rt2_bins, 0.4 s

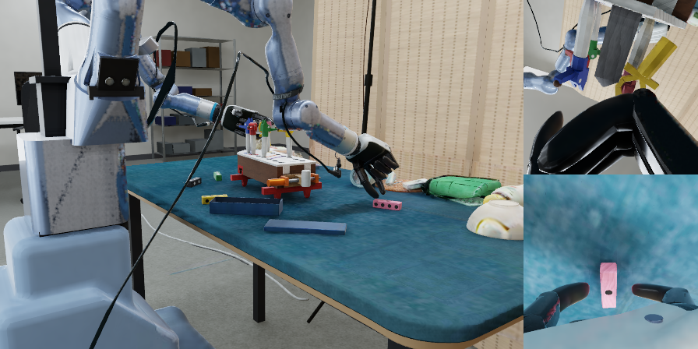R 556 -252 33, 12 -24 -96, 90 43 0, 43, tips -8 91 122, -23 124 145, -25 79 89, -39 79 74, -58 82 68. L 477 161 186, -7 -98 18, 95 -12 -27, 94, tips 8 70 140, 21 155 145, 24 77 86, 39 75 74, 56 75 66. Camera -234 -966 266, 54 82 -18, 84 -55 0

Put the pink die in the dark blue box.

0 128 128 116 128 128 128 160 128 128 128 128 128 128 128 128 128 128 128 128 128 128 128 110 167 99 211 97 119 101 127 139 122 130 114 129 128 128 128 128 128 128 128 128 128
